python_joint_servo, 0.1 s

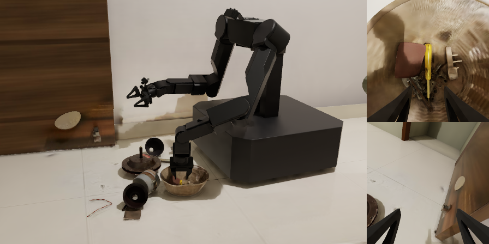R joints -7 20 3 -89 -2 14 18, 516 -275 294, 95 15 -28, 24 -91 33, 79. L joints 37 -21 -51 49 -43 -67 13, 418 202 68, -7 -25 -96, -95 32 -1, 45. Camera 960 1679 902, -33 -88 -34, -94 35 0
right.servo_j([-0.127, 0.349, 0.046, -1.546, -0.029, 0.252, 0.306])
right.gripper.move(0.079)
left.servo_j([0.640, -0.370, -0.887, 0.853, -0.754, -1.174, 0.228])
left.gripper.move(0.045)

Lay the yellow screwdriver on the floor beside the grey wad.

right.gripper.move(0.080)
left.servo_j([0.635, -0.344, -0.913, 0.790, -0.774, -1.124, 0.246])
left.gripper.move(0.024)
